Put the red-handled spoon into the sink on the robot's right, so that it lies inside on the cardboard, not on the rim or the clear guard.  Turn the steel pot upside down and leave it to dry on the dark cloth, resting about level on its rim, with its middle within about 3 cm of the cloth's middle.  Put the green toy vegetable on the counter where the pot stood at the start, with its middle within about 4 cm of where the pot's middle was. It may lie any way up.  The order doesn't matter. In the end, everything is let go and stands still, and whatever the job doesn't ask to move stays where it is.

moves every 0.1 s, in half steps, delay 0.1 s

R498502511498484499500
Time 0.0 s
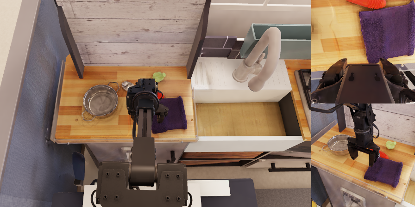C566 R506659313503600499400503504050

R495504525497470498500
R495506529495464497495
R492506530495462497495
R490506529495462497495
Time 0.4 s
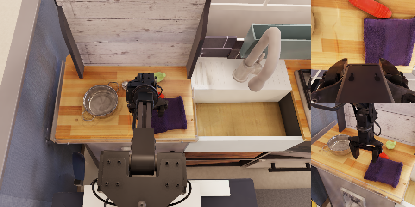C566 R506660317505600497402504482047

R491508527495462497500
R490508529495460497500
R490508529495460497500
R490506529495462497494
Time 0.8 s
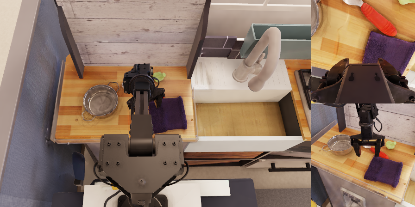C566 R505661323508600495411504456045

R490508529495462497494
R490508529495462497494
R490510529495462497500
R490508529495462497500
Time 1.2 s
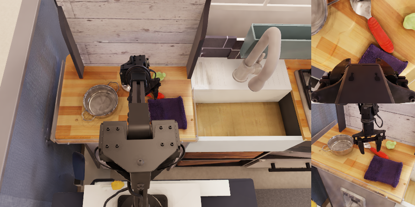C566 R505662328511599493426504433037

R490508529495462497500
R489508531495462497500
R489508531495462497500
R490508529495464497500
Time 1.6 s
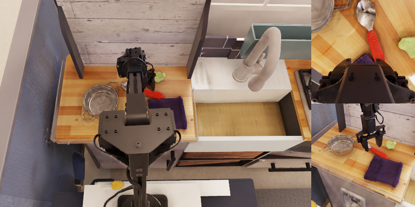C566 R504662333515599492446502416037

R490506526497470498500
R491506520497476498500
R491508516498480499500
R492512514499480497500
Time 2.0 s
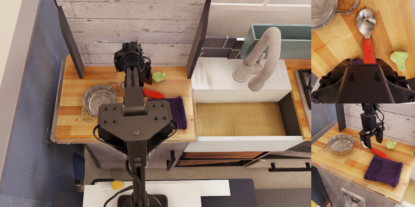C566 R503663337517598492462499408037

R492512514499480497500
R490512517498482499500
R492508514498486499500
R493506508501492498500
